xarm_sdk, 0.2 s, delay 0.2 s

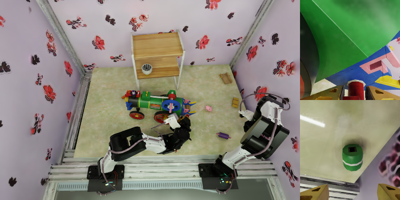R 188 -523 90, -19 -19 -96, 44 -89 9, 45. L 264 -137 125, 91 -37 -19, -10 -63 77, 22. Camera -129 44 961, 53 1 -85, -1 -100 -2
right.set_servo_cartesian([187.9, -522.5, 90.2, 174.7, 14.4, 24.8])
right.set_gripper_position(415)
left.set_servo_cartesian([263.7, -136.9, 124.6, 103.9, -37.7, 59.1])
left.set_gripper_position(202)

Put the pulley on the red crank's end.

right.set_servo_cartesian([187.9, -522.5, 90.2, 174.6, 14.4, 24.8])
right.set_gripper_position(425)
left.set_servo_cartesian([262.4, -138.7, 123.4, 104.3, -37.6, 58.2])
left.set_gripper_position(192)
